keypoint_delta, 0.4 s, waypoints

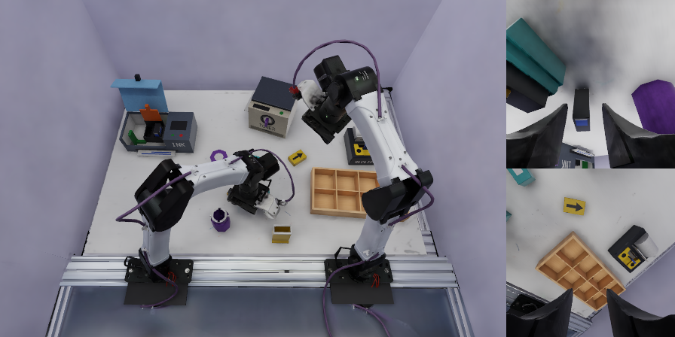R 215 698 482, -3 96 29, 69 -19 70, 47. L -52 924 382, -2 100 0, -48 -1 -88, 47. Camera 957, -1 88 47, 100 1 0

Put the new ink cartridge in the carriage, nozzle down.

R500500500503499503497501497 L499500502501501497503499506
